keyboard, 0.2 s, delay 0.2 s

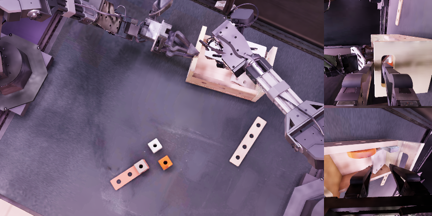R 215 1128 317, 36 93 -11, 90 -37 -24, 47. L 82 1087 345, 95 14 -29, -13 99 4, 15. Camera 1212, 0 98 18, 100 0 0

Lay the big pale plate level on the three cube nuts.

R> d2 r5 k1 l3 x16 L> x15
